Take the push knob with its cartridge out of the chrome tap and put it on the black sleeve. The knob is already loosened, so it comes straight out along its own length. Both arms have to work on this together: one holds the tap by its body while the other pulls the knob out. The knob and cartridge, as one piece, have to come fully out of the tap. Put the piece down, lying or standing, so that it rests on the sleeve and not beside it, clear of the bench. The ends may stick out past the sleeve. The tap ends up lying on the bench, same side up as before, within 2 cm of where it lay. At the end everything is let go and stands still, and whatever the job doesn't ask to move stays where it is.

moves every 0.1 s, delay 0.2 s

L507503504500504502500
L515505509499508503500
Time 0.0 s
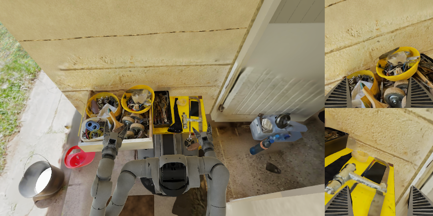C559 R573805393496536593593468517119e557768230 L428740366498534594595530491117e428759227

L531510517499516507491e468505522
L544515522499523511491e458507533
L554515524499526513488
L557514523499527514492
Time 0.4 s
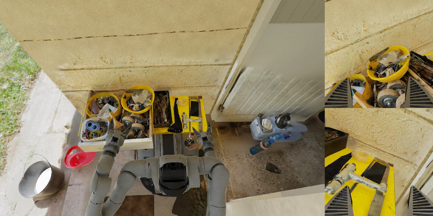C559 R573805393496536593593468517119e557768230 L439745373515537592588537470108e417760234

Re506500498 L557515520499527514489
Re507500498 L557515517499526515492e459455532
L557516514500525515489e463444533
R502501499 L559523511499526515492
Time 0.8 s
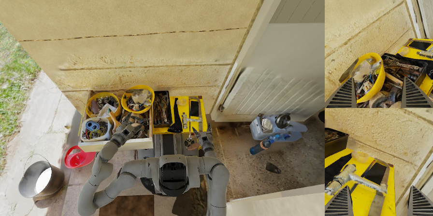C559 R572804394495536593593468517119e558768230 L461751383539545580562551441093e398752252

R502501499 L557523509500525515488
R501501499 L555523507500525516491
R501501499 L552526506501526516489
R501502499 L550528505502526516493
